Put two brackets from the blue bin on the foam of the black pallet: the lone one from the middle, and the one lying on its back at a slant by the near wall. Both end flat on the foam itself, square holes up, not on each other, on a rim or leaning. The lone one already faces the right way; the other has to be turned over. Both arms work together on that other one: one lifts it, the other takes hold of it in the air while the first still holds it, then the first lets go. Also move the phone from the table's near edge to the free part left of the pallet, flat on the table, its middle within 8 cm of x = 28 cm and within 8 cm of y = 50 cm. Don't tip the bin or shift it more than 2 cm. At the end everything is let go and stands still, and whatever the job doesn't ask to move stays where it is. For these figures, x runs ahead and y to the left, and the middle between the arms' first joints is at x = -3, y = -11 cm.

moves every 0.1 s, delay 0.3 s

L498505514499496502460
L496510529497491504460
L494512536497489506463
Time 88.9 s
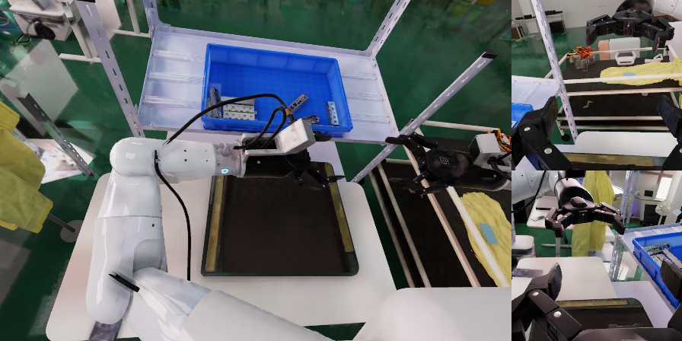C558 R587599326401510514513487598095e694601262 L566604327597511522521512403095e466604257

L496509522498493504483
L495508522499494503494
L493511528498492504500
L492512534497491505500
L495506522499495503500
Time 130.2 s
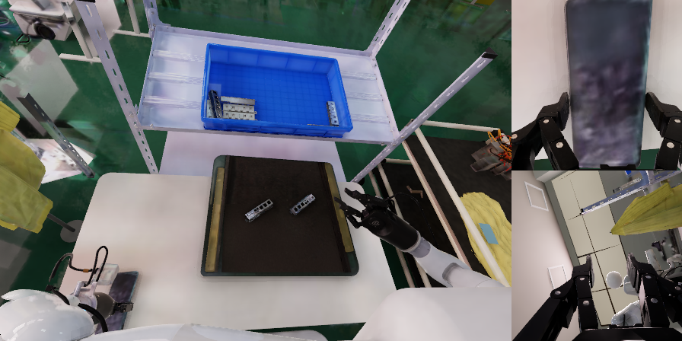C558 R581640322413475542463589474033e674630243 L423732258500600509600501496074e455588240

L507498533502495500490
L506498532502495500490
L506499530500491501490
L510499540500491501490
L512501545501492500490
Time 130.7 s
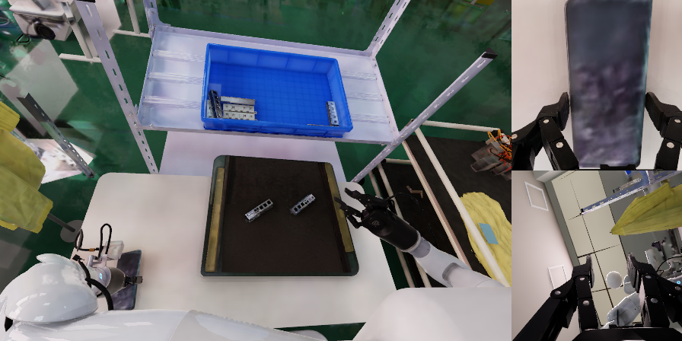C558 R581640322413475542463589474033e674630243 L426730273497599510599501512074e456586247

L510503543501492500490
L506508530500495500490
L504511520500498500490
L502515510
L502516506
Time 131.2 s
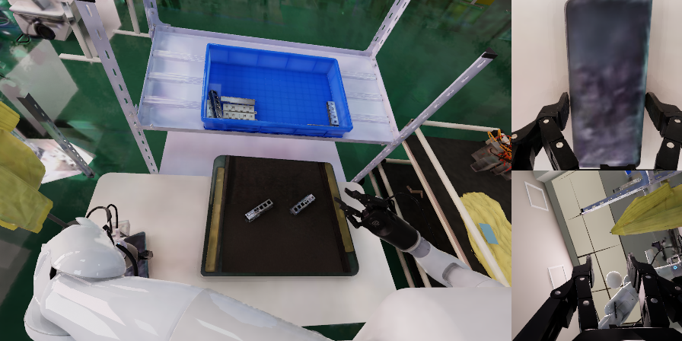C558 R581640322413475542463589474033e674630243 L429731290495599510596502529074e460589258

L501511501499500500521
L501505498499500500521
L500501499500500500517
L500500501501500500505
hold
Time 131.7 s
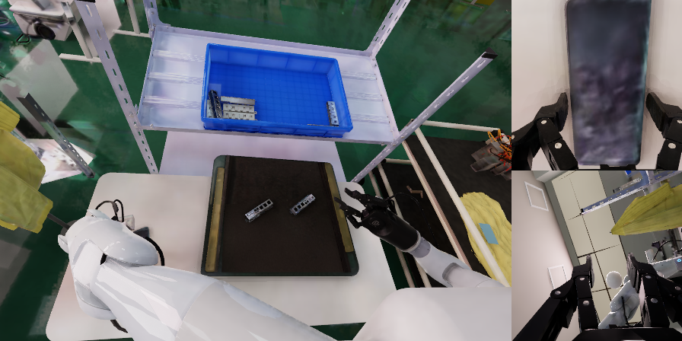C558 R581640322413475542463589474033e674630243 L430737295495599509595502530083e466598263

L497498500
L497498501
L499477501
L500455501
L496440505
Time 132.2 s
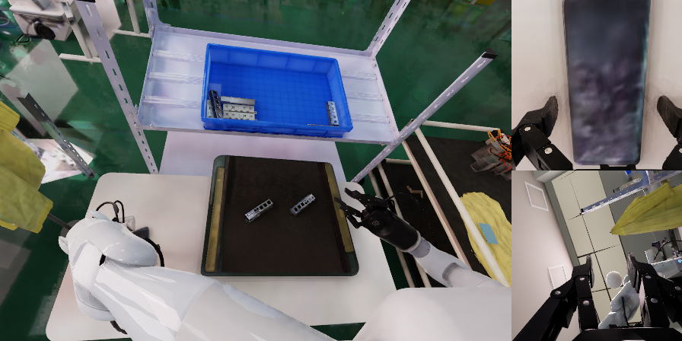C558 R581640322413475542463589474033e674630243 L430737294495599510595502530094e465596262

L495437509
L498461510
L500484509e496492490
L501498501e498502495
L502502496
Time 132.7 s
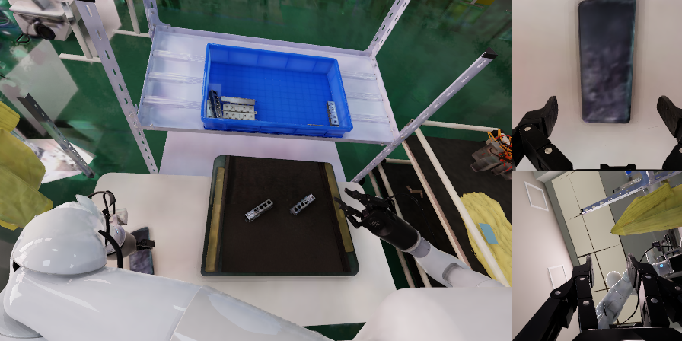C558 R581640322413475542463589474033e674630243 L430717294495599509595502531094e457576257

L502502496
L501501497
L500501498
hold
hold
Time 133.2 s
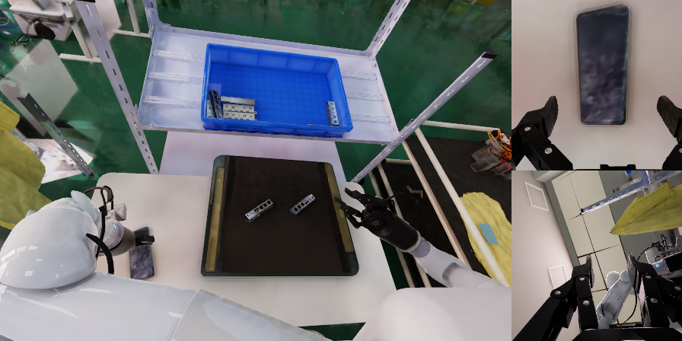C558 R581640322413475542463589474033e674630243 L430714295495599510595501530094e456574255

hold
hold
hold
hold
hold
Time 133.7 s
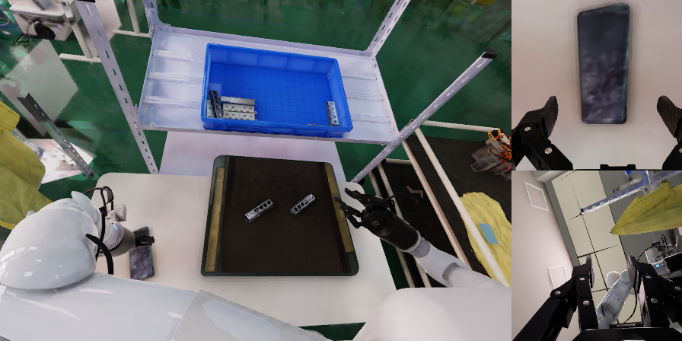C558 R581640322413475542463589474033e674630243 L430714295495599510595502530094e456574255

hold
hold
hold
hold
hold
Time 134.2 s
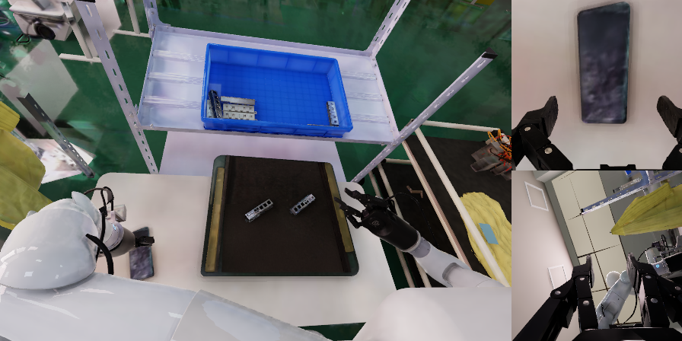C558 R581640322413475542463589474033e674630243 L430715295495599510595502530094e456574255

hold
hold
hold
hold
hold
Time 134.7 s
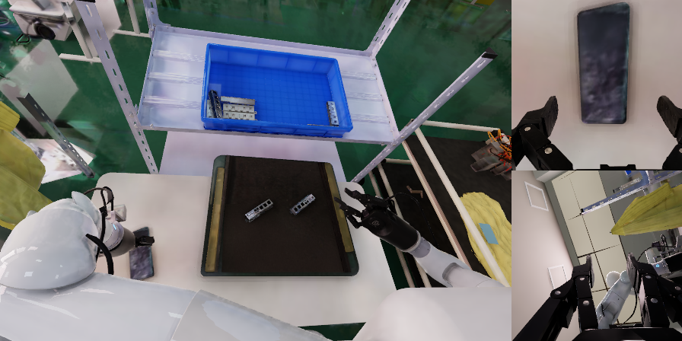C558 R581640322413475542463589474033e674630243 L430715295495599510595502530094e456574255

done
